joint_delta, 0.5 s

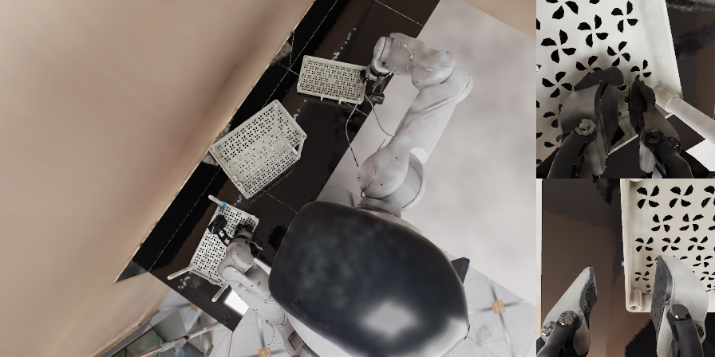R joints -46 10 -7 -62 -118 -14 -38, 94 -743 71, 1 -5 -100, 98 22 0, 41. L joints 91 -95 -68 -105 71 3 -78, 298 -3 57, 16 -48 -86, -29 -86 42, 4. Camera 210 -18 1196, 8 -16 -98, -91 -42 0

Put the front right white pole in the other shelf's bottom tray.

R366580639323515671323501 L500500500500500500500499
